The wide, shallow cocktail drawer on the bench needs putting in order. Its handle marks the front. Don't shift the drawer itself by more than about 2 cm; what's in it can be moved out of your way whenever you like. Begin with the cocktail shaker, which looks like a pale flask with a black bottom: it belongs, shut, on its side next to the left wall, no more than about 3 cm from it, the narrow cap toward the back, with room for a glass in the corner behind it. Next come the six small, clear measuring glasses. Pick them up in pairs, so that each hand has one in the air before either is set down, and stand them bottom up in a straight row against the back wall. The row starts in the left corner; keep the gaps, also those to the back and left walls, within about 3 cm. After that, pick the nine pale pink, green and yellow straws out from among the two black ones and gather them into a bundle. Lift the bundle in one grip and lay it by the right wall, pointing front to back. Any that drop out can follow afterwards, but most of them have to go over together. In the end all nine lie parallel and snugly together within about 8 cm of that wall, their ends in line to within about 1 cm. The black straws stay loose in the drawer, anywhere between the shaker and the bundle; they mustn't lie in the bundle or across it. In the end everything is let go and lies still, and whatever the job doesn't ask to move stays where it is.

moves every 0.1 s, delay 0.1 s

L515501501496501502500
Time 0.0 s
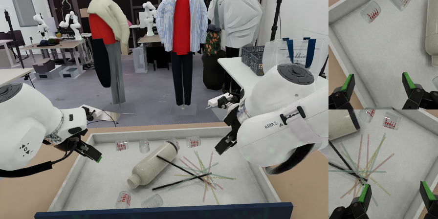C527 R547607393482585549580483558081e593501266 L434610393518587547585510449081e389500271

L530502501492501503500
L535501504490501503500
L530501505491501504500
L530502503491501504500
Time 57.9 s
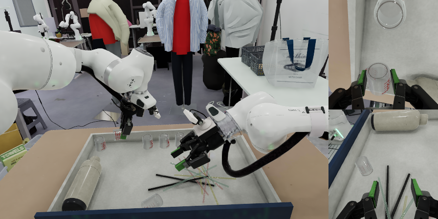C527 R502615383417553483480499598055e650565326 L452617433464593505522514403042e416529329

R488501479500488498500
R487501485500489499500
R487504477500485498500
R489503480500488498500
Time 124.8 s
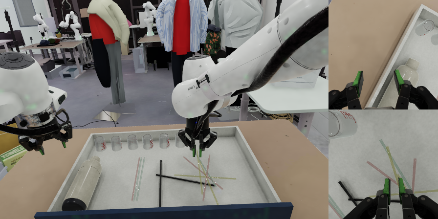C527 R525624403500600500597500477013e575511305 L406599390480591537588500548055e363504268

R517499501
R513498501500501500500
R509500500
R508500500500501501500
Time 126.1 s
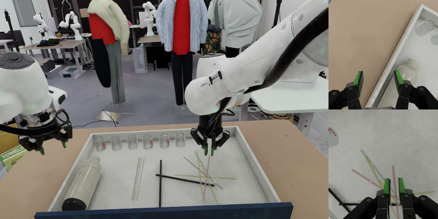C527 R535623404500600499596500473013e578510304 L406599390480591537588500548055e363504268

R500515500
R500518501
R499514502
R499507501
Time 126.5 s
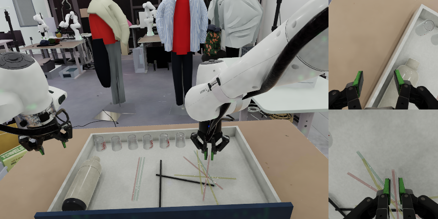C527 R535629404500600499596500473013e577511305 L406599390480591537588500548055e363504268

R499506500
R500505501500500501487
R500503501500500501487
R500501501500500500489
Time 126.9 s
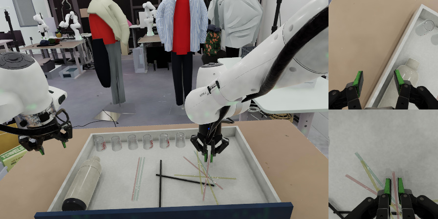C527 R535630404499600499596500473005e577511306 L406599390480591537588500548055e363504268

R499501500500500500495
R499495500
R500490501
R500478500
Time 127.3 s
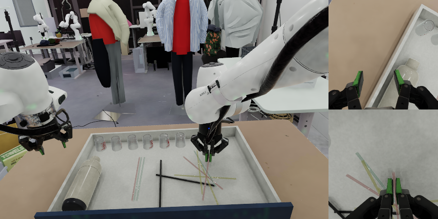C527 R535629404499600499596500473004e577511305 L406599390480591537588500548055e363504268

R501471500
R501480499
R501495499
R500505500
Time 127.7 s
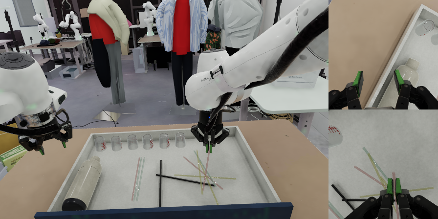C527 R535621404499600499596500473003e579509302 L406599390480591537588500548055e363504268

R499503502
hold
hold
hold
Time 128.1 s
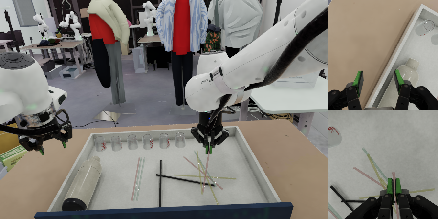C527 R535622404499600499596500473003e578510303 L406599390480591537588500548055e363504268

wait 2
R486501502500498500497
R471502504500496500497
R461503505500495500497
R464503505500496499497
R467502505500496500497
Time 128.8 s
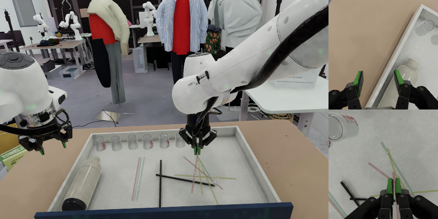C527 R522623406500600499598500479003e574513307 L406599390480591537588500548055e363504268

R465501504500496500497
R465502505499496500497
R465502505499496499497
R465502506500496500497
